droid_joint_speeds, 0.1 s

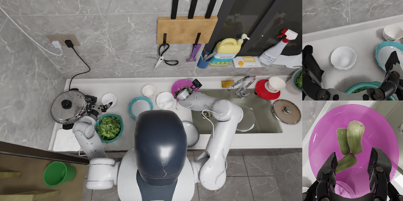R joints 35 -69 -63 -90 121 25 -37, 580 -283 321, 61 -30 -73, -69 -66 -30, 60. L joints 84 -85 -123 -126 50 -33 -63, 456 341 460, 92 -27 -28, -28 -96 2, 121. Camera -2 10 1401, 43 1 -90, -1 -100 -1

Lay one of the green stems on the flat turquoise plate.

[-0.36, -0.08, -0.01, 0.43, -0.05, -0.08, 0.10, 0.50, 0.00, 0.00, 0.00, 0.00, 0.00, 0.00, 0.00, 0.00]
